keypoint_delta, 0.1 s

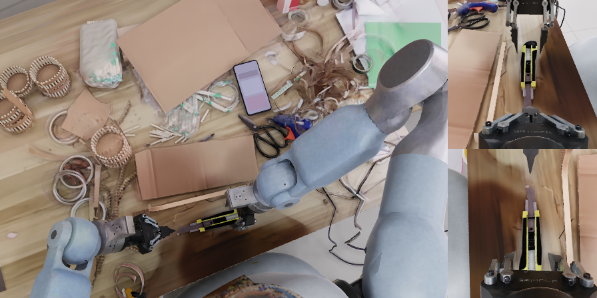R 15 1281 196, -33 94 -8, -24 0 97, 52. L -129 1267 156, 60 79 16, 25 0 -97, 0. Camera 1322, 0 96 28, 100 0 0

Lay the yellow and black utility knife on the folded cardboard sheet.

R499501501501499501500499501 L503504502501500500501500500
